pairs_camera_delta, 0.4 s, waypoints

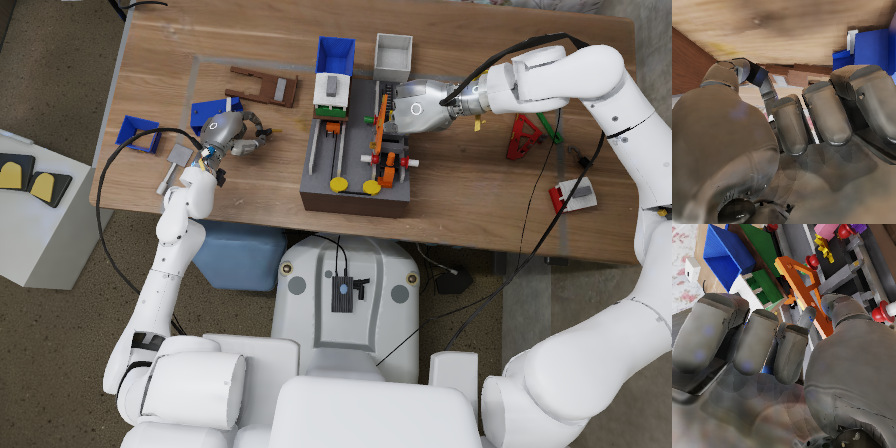R 139 -204 836, -1 -25 97, 99 16 5, 11, tips -56 -150 233, -54 -168 233, -29 -143 139, -8 -144 134, 11 -149 126. L -185 -230 1034, 46 -4 89, -34 -93 13, 8, tips -59 157 217, -59 175 218, -33 153 124, -12 156 120, 8 161 112. Camera 1037, 0 -20 -98

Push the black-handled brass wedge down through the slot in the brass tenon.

R: position x=+29 y=+17 z=-64 rotation rx=+7.7 ry=-1.9 rz=-11.3 grip=+10 thumb thumb_x=-2 thumb_y=+4 thumb_z=+2 index index_x=-1 index_y=-4 index_z=+1 little little_x=+0 little_y=+0 little_z=+0 | L: position x=+11 y=+3 z=-76 rotation rx=+2.5 ry=+2.8 rz=+15.3 grip=-8 thumb thumb_x=+0 thumb_y=+0 thumb_z=+0 index index_x=+0 index_y=+0 index_z=+0 ring ring_x=+0 ring_y=+0 ring_z=+0
